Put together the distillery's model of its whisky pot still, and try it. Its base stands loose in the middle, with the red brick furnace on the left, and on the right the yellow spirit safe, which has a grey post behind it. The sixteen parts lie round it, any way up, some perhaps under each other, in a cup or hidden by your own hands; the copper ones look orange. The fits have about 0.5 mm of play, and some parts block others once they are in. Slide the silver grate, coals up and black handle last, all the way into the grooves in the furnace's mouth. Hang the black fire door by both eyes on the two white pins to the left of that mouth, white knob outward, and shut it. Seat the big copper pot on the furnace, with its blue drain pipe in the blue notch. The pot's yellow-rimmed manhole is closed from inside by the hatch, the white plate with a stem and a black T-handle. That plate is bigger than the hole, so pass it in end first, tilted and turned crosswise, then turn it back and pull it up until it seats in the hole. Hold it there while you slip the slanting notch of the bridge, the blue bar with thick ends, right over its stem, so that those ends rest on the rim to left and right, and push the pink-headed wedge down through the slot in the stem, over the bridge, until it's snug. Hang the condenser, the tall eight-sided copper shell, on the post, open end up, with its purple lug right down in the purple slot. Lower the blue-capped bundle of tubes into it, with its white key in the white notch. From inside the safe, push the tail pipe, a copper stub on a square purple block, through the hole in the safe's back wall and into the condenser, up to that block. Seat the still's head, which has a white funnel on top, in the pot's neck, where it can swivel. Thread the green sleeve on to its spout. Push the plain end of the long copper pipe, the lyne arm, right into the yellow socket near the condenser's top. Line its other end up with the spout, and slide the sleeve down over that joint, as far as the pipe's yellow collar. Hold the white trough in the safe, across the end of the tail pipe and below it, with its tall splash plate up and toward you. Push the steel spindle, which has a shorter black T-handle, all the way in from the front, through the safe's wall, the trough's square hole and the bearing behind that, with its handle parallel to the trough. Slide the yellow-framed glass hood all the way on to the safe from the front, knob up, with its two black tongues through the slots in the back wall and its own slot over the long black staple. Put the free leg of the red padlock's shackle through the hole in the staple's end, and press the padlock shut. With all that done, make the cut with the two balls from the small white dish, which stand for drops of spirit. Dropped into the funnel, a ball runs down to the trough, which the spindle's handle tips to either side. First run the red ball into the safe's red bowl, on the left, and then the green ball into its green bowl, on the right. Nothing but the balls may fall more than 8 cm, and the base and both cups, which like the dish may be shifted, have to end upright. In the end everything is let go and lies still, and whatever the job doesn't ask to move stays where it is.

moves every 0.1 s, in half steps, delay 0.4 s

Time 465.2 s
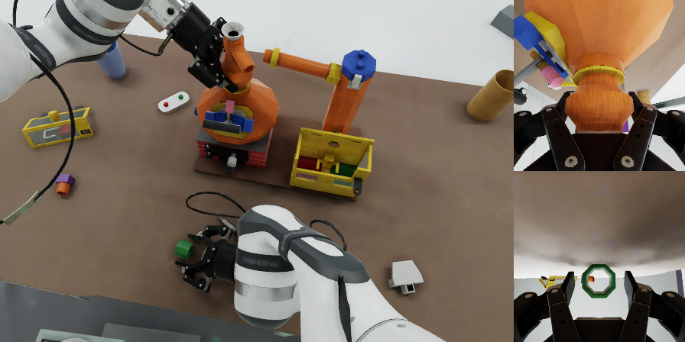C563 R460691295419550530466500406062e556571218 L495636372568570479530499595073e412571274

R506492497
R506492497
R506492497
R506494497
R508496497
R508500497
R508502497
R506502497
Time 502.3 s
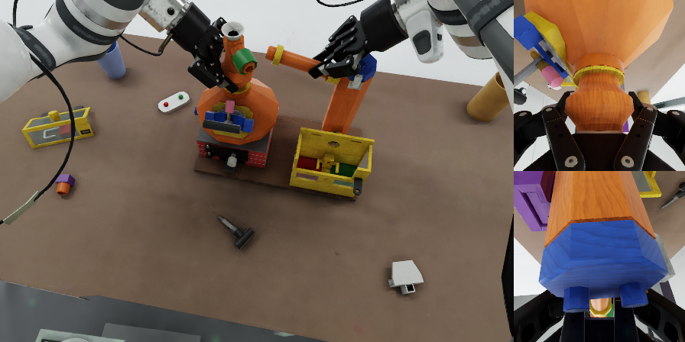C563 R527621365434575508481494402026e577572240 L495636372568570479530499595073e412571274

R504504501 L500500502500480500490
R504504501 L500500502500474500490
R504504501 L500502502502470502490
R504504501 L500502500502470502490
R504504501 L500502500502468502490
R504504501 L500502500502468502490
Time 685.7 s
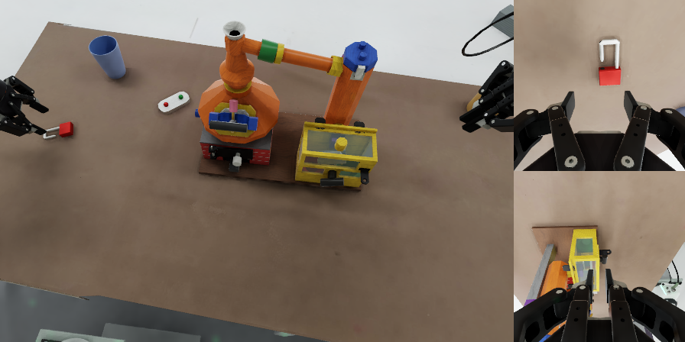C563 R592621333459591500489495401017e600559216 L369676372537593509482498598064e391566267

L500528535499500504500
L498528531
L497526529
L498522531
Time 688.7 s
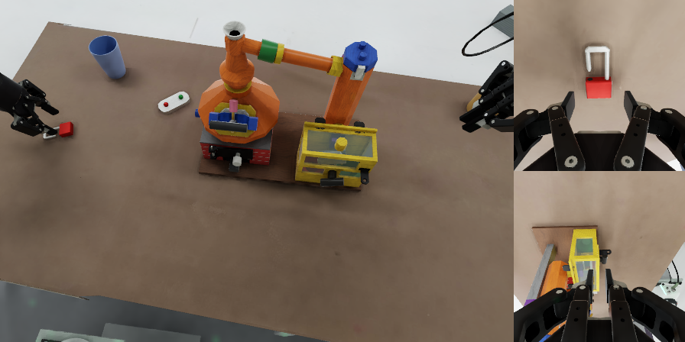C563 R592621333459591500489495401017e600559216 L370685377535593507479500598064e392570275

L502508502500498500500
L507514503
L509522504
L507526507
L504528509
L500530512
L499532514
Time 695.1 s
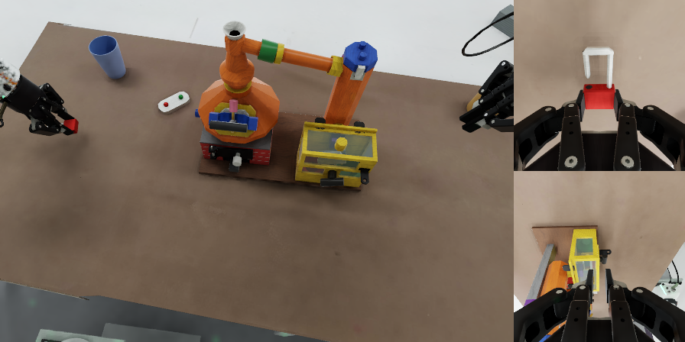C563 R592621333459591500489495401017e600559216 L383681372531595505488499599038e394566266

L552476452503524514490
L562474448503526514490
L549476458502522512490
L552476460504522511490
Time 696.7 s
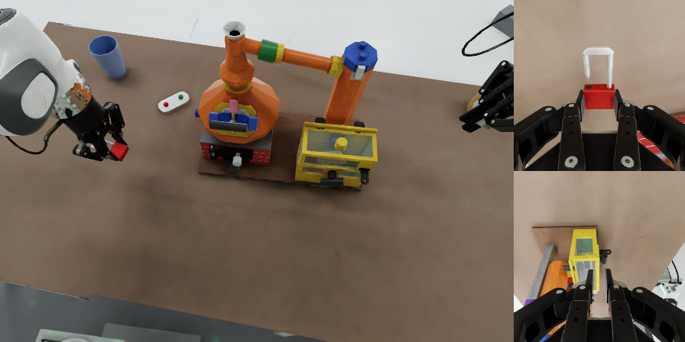C563 R592621333459591500489495401017e600559216 L424668346515599497536497593038e391559239

L548482465510526510490
L558484461512530512490e506500464
L570484461516534511490e505500462
L573486464520536511490
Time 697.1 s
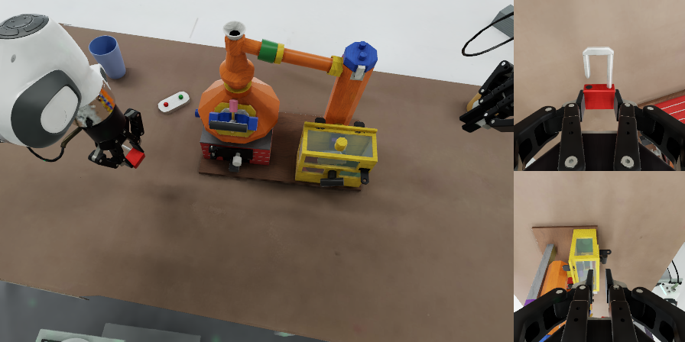C563 R592621333459591500489495401017e600559216 L434666341511599498548496588038e391559235

L566488470520534511490
L566490472520534509490
L568490471522536508490
L568490473522536508490
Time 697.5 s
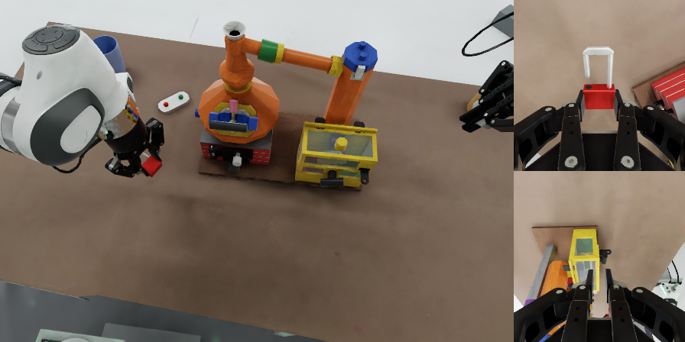C563 R592621333459591500489495401017e600559216 L444665335509600501558494581038e392559232

L570488473522536508490
L572488473522536508490
L571488475522534508490
L575490474524534508490
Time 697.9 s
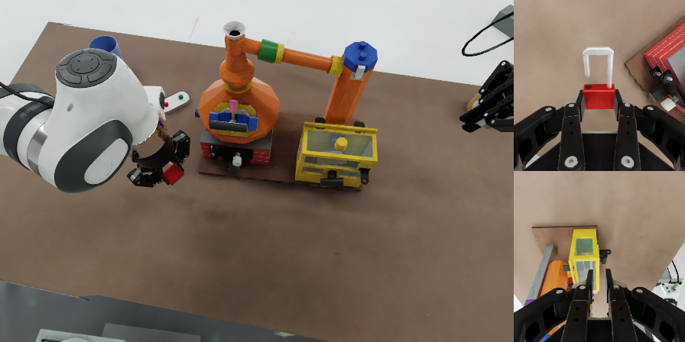C563 R592621333459591500489495401017e600559216 L458664329507599510572488569038e392559229

L577492476526534508490
L572492481524530508490
L576496482526528508490
L581498487530528509490
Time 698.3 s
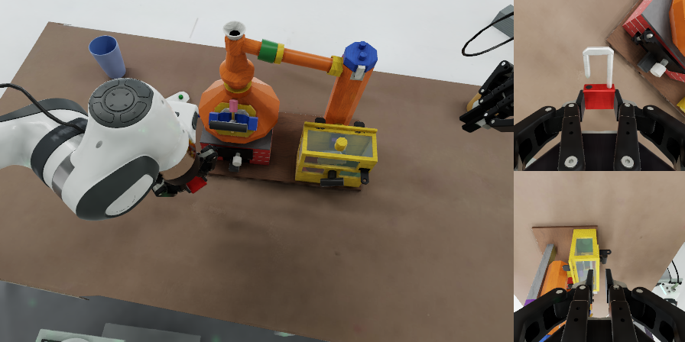C563 R592621333459591500489495401017e600559216 L471663324508598518583484554038e393559227

L576502492528524509490
L582508493528524509490
L589512496530524509490
L580512504528522507490
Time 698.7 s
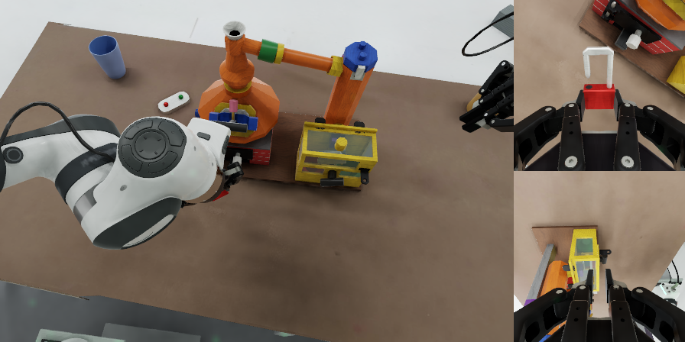C563 R591621333459591500489495401017e600559216 L483662319509595529590479538038e394559226

L587512507528522507490
L593510509530522507490
L590508512528520507490
L597508509527520505490
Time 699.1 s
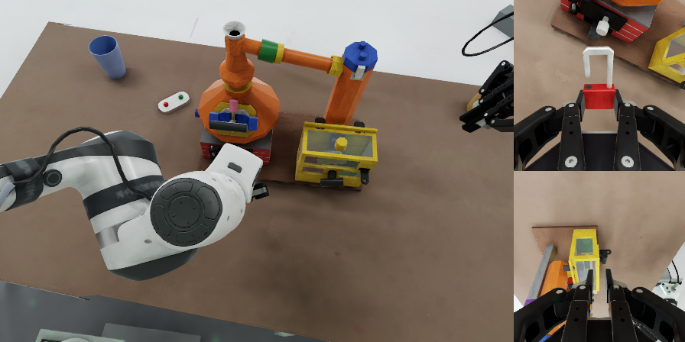C563 R591621333459591500489495401017e600559216 L494662314511590543595477523038e397559225

L603506510530522507490
L596506511527520505490
L600508512530518507490
L603506516532518506490
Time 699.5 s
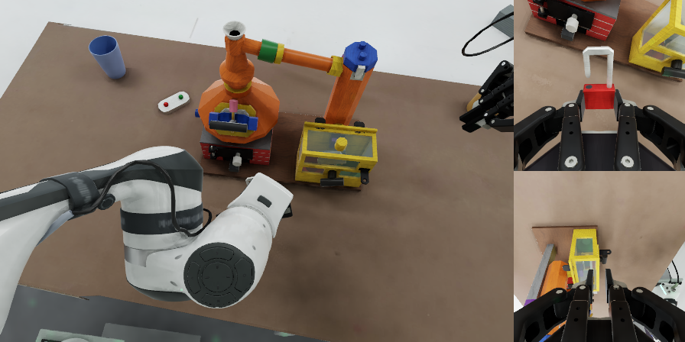C563 R591621333459591500489495401017e600559216 L505663312514582555597477509038e403559228

L595504517527514505490
L601508518532514506490
L608508521536512508490
L597508519532510506490
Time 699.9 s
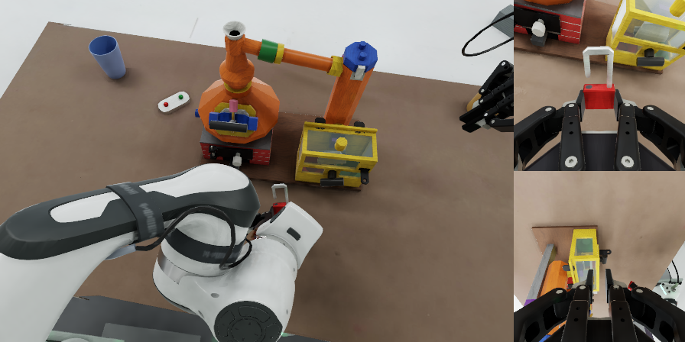C563 R591621333459591500489495401017e600559216 L517664309519573566598480494038e409560234

L606512515531508504490
L611512518536508506490
L595510521531506504490
L604516522531506504490e589564589
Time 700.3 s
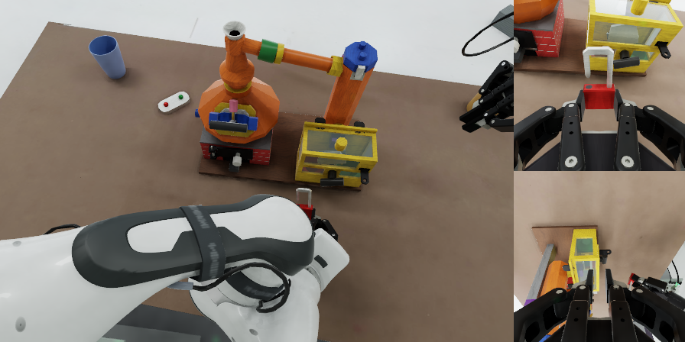C563 R591621333459591500489495401017e600559216 L528664309522561576597486483038e416562242

L607518527535506504490e595576586
L589512531529504501490
L590520536524502500490
L585518543520500498490
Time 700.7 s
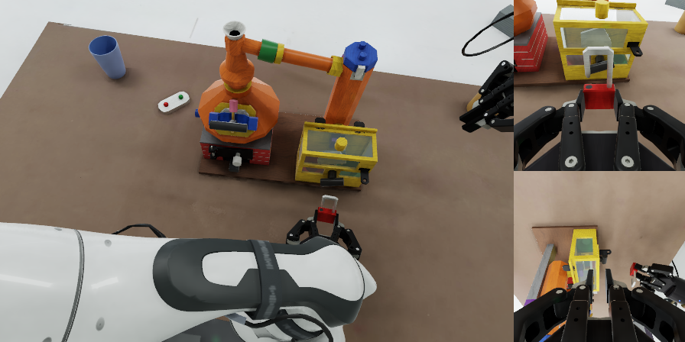C563 R591621333459591500489495401017e600559216 L540666308525548584597493475038e426567252

L573510546518498499490
L564510551516496497490
L555508555512496498490
L547506557512496498490
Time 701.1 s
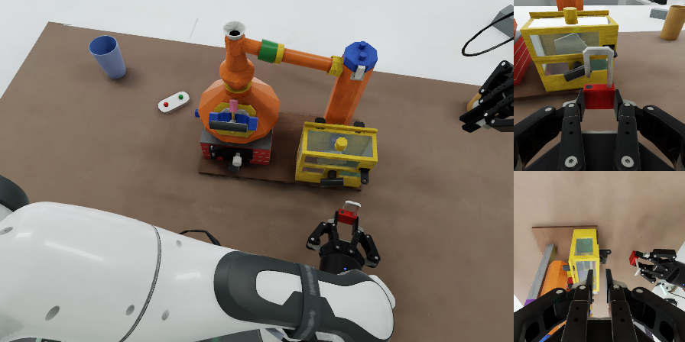C563 R591621333459591500489495401017e600559216 L551668308528536589595499470038e436574259

L538504552510496498490
L531502549508496501490
L529500546508496501490
L527498546508496501490
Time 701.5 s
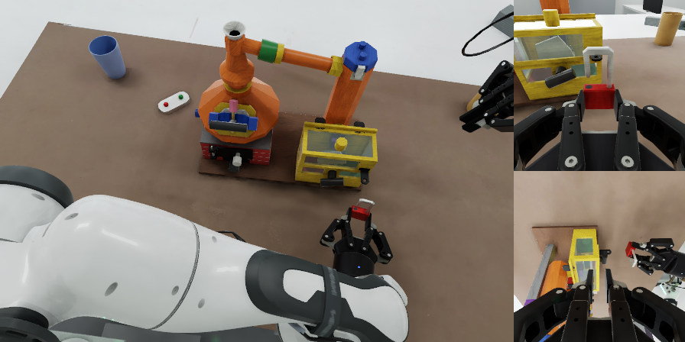C563 R591621333459591500489495401017e600559216 L558670312529530591595500470038e442580263

L525498546508496501490
L521498547506496501490
L519498547506496501490
L518498541507496503490
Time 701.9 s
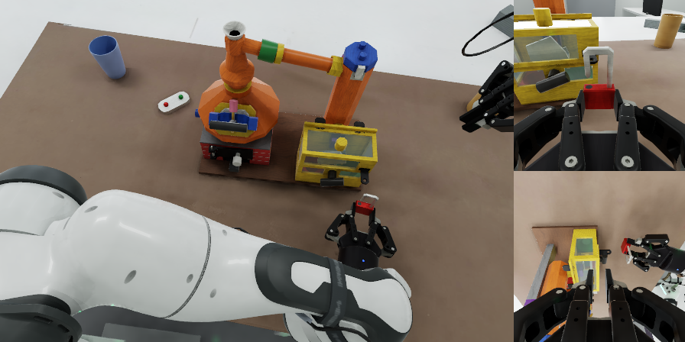C563 R591621333459591500489495401017e600559216 L561671315529529591595499470038e444583265

L517498538507498503490
L516500532505498503490
L514500532505498503490
L514500530505498503490
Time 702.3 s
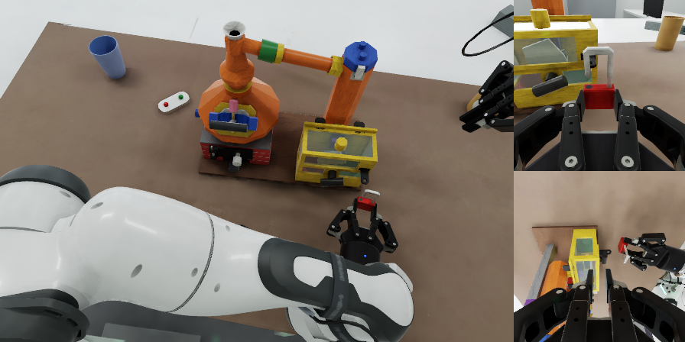C563 R591621333459591500489495401017e600559216 L561671317529528592596498471038e445584266

L514500530504498501490
L513500528
L508502521
L504502511
hold
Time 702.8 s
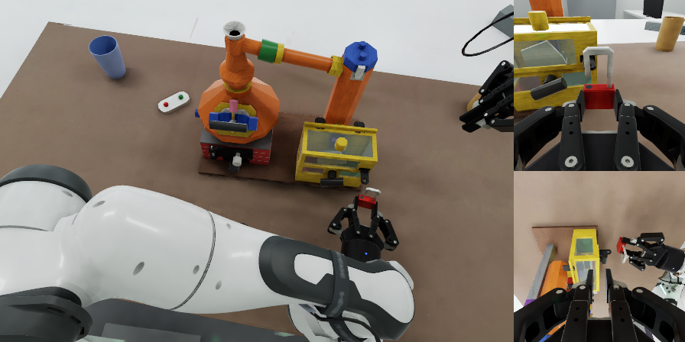C563 R591621333459591500489495401017e600559216 L562671318529528592596499470038e445585266

hold
L497494496
L497494496
L497494496
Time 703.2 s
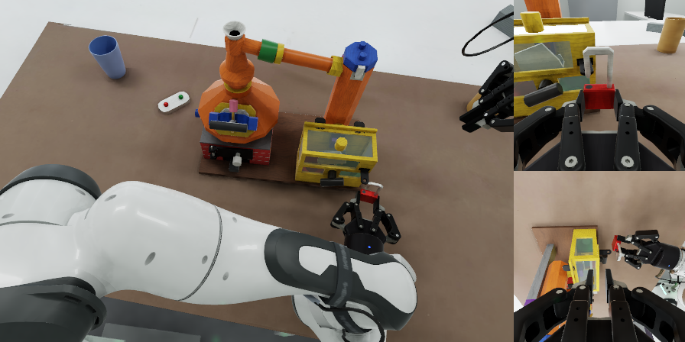C563 R591621333459591500489495401017e600559216 L564672322528527592596500471038e447587268

L497494496
L495496497
L496496499
L494496499
L494498501
L496498499
L496498499
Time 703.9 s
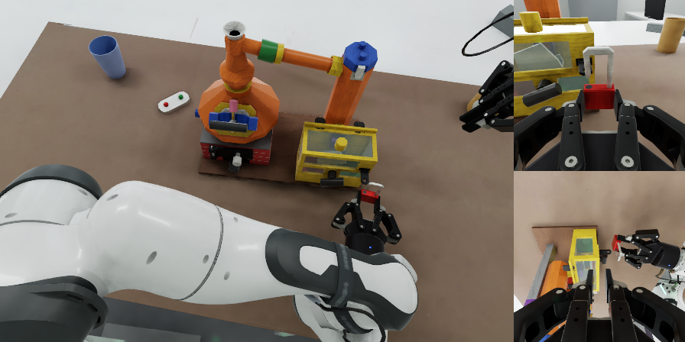C563 R591621333459591500489495401017e600559216 L564672322528527592596500471038e447587268

L495498497
L495498497
L496498499
L498496498
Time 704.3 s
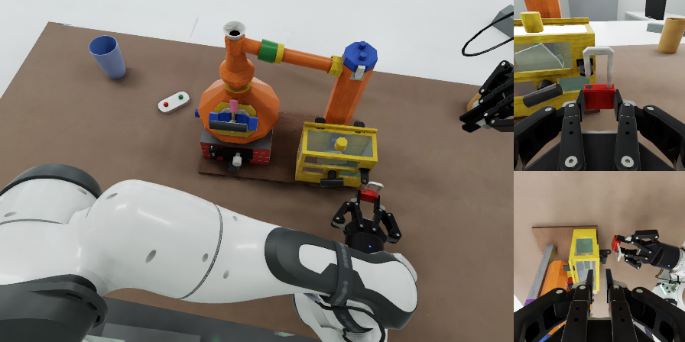C563 R591621333459591500489495401017e600559216 L564672322527527592596500472038e447587268

hold
hold
hold
hold
hold
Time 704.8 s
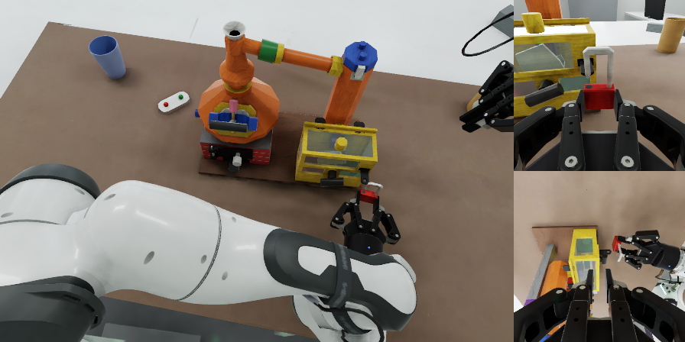C563 R591621333459591500489495401017e600559216 L564671321528526592596500471038e446587268

L501502504
L501502508500500502490
L503502514
L505502517
L506502519
L510502521
L512502522
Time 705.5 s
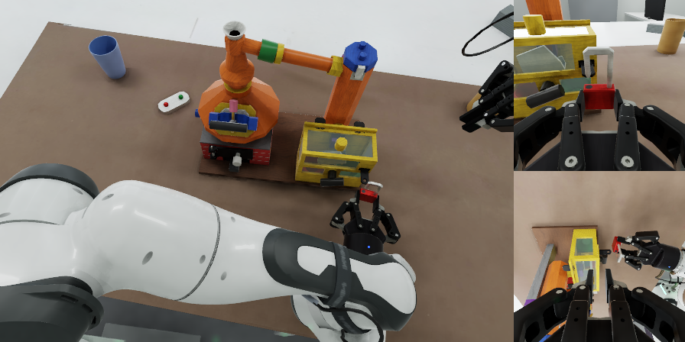C563 R591621333459591500489495401017e600559216 L563671322527526593596500471038e446586268

L514502522
L516504521
L516504521
L517506515
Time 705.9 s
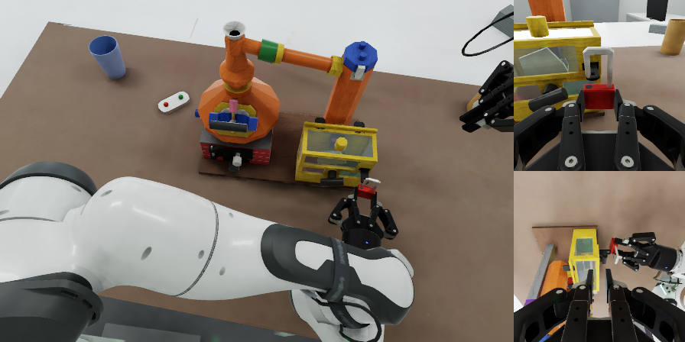C563 R591621333459591500489495401017e600559216 L562671324527526593596501472038e446586269

L516506511
L518506509
L518506507
L518506507
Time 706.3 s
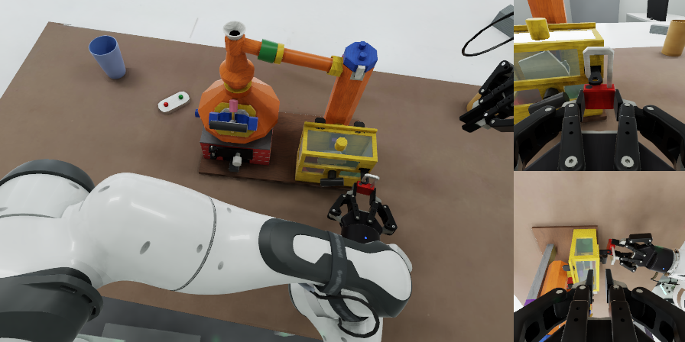C563 R591621333459591500489495401017e600559216 L562670326527526593596501472038e445586269

L518506507
L516506507
L513508504
L510508500
L510508498
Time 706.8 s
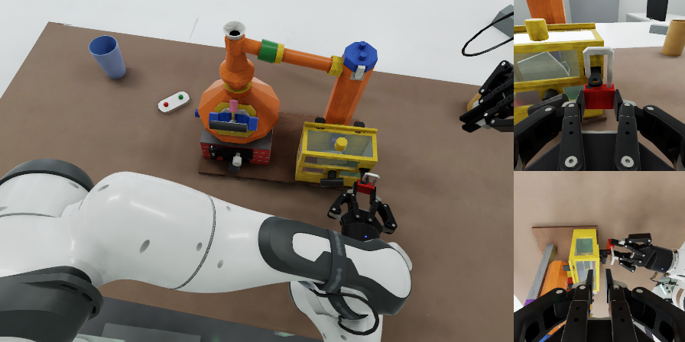C563 R591621333459591500489495401017e600559216 L562670327527526593596501472038e445586269

L506506497
L502504500
hold
L496498503
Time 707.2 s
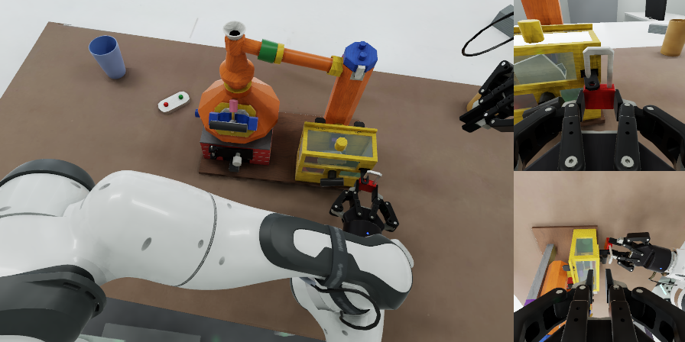C563 R591621333459591500489495401017e600559216 L564670328528526592596501471038e446587270

L496496501
L496496501
L496496501
L496496501
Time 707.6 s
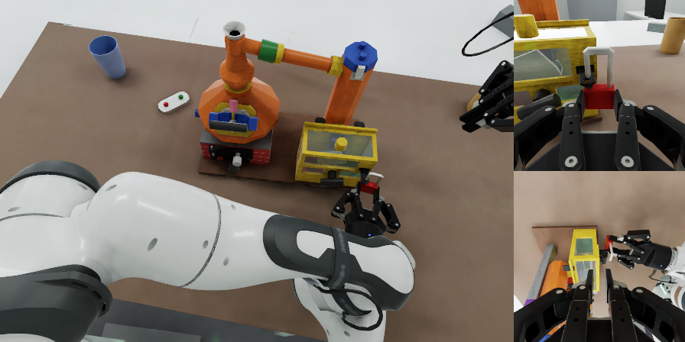C563 R591621333459591500489495401017e600559216 L565672327528527592596501471038e447588270

L496498499
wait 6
L498500498
L498502498
L498504498
L498506498
L500504498
hold
hold
hold
L500504500
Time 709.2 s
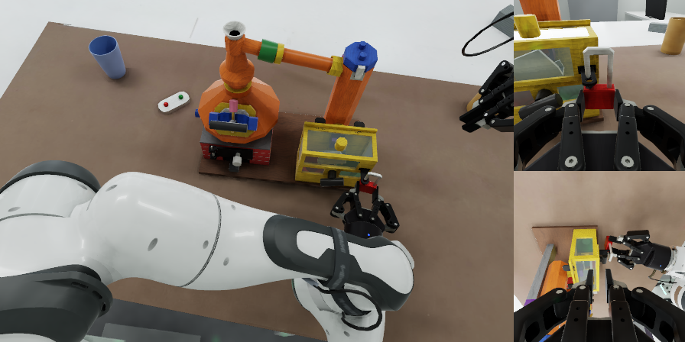C563 R591621333459591500489495401017e600559216 L564672328527526593596501471038e447588270

L500506500
L500508500
L500510500
L502512500
L502516502
L502516502
L502516502
L502514502
L502514502
L502514502
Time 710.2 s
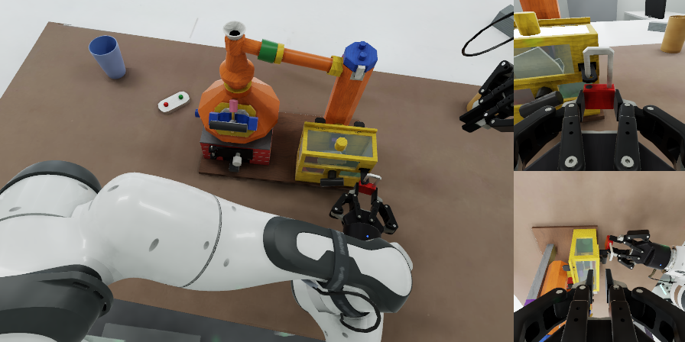C563 R591621333459591500489495401017e600559216 L564673327528526593596502471038e447588270

L502514502
L502514502
L502514502
L502514500
L500512500
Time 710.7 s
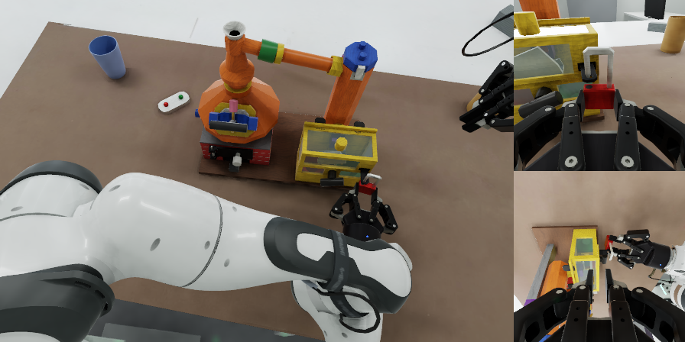C563 R591621333459591500489495401017e600559216 L564673327528525593596502471038e447588270

L500508500
hold
L500494500
L500488500
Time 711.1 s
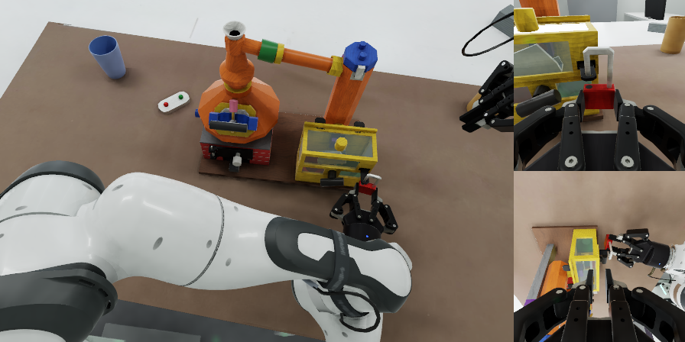C563 R591621333459591500489495401017e600559216 L564674327528526593596501471038e447589270

L500486500
L500488500
L498490500
L498494500
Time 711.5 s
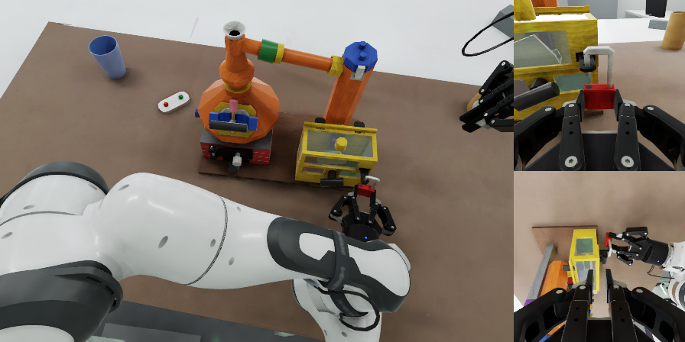C563 R591621333459591500489495401017e600559216 L564676327528527592596501471038e448590271

L498498500
L498504500
L498508500
L498512500
L498514500
L498514500
L500514500
L500514500
L500512500
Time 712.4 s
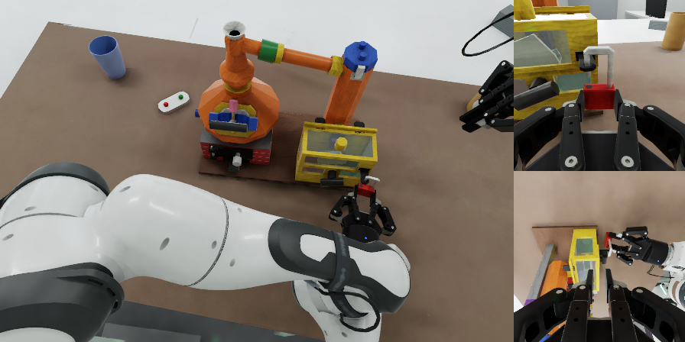C563 R591621333459591500489495401017e600559216 L564676327528526592596501471038e448590271

L500512500
L500512500
L500512500
L500510500
L500504502
hold
L500496502
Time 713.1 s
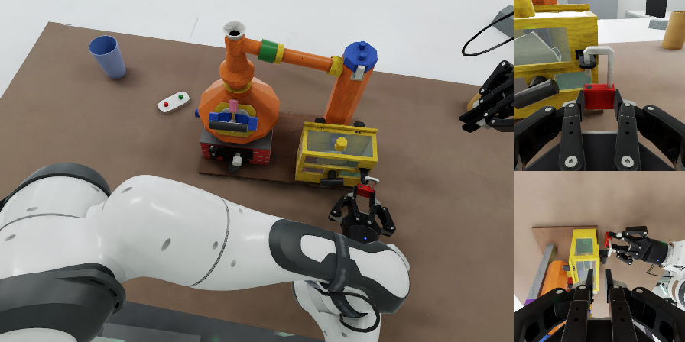C563 R591621333459591500489495401017e600559216 L564677327527526592596501471038e449590271

L500494502
L500494502
L500494502
L500494502
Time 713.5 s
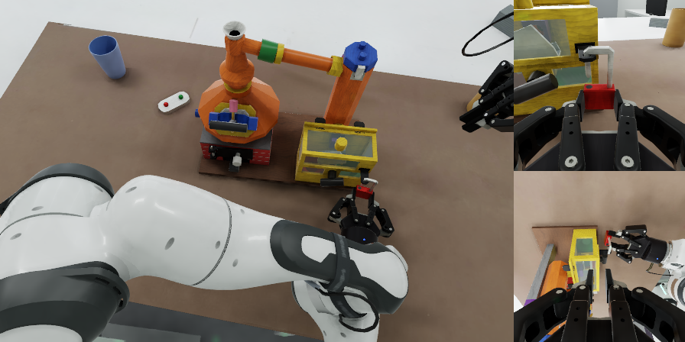C563 R591621333459591500489495401017e600559216 L564679327527526592596501471038e449591271

L500496502
L500496502
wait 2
R491504497504492499500
R483506495506486497500
R468514492511472492482
R455524488514462489482
R447534485518456487483
R444540484520452486500
R445542479520450486500
R449544477520448488500
